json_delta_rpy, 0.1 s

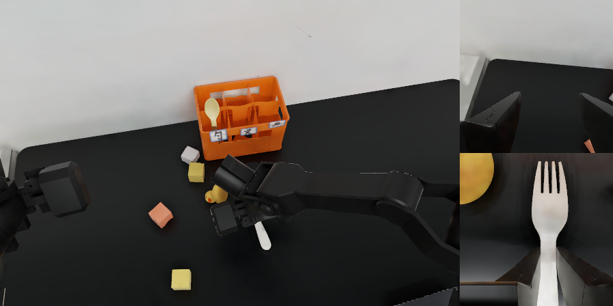R 323 -39 19, 27 1 -96, 8 -100 1, 10. L 351 301 307, 79 0 -61, 1 -100 1, 45. Camera 81 79 740, 48 -13 -87, -26 -97 0

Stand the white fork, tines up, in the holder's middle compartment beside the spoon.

{"right": {"position": {"x": -5.4, "y": -0.2, "z": 0.2}, "grip": 0.05}}
